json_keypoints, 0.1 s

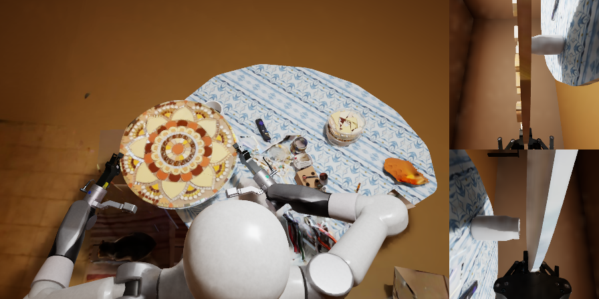R 494 -40 204, 81 58 -1, 1 0 100, 6. L 465 397 206, 89 -45 -2, -2 1 -100, 6. Camera 12 22 1320, 39 -2 -92, -3 -100 1
{"right": {"points": [396.8, -110.0, 205.0, 494.2, -40.2, 190.8, 494.5, -40.1, 216.7]}, "left": {"points": [357.5, 450.1, 208.3, 464.6, 396.7, 193.0, 465.1, 396.5, 218.7]}}

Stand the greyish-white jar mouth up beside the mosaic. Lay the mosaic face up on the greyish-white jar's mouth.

{"right": {"points": [426.7, -127.5, 206.1, 524.4, -58.0, 195.6, 524.5, -58.0, 215.6]}, "left": {"points": [386.5, 432.4, 208.8, 493.7, 378.8, 197.5, 493.9, 378.7, 217.5]}}
